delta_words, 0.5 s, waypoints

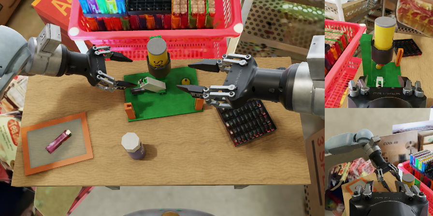R 24 509 243, -83 45 33, 42 13 90, 49. L -106 697 347, 77 62 13, 20 -3 -98, 69. Camera 1364, -4 94 34, 100 4 0

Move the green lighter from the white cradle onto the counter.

R tipaway 0 open 1 L left 7 down 45 away 5 cw 4 tipleft 12 open 1
